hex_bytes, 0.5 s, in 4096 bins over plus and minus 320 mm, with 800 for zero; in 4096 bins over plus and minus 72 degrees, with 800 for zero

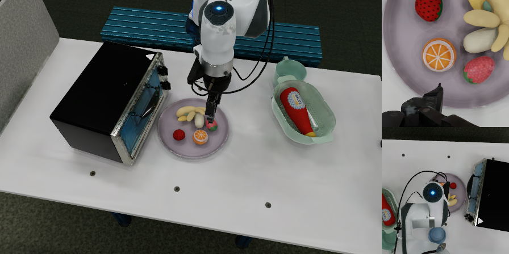R 76 803 580, 2 100 0, 29 -1 96, 81. Camera 918, 0 84 55, 100 1 0

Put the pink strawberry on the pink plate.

8457DE7538027FD801000
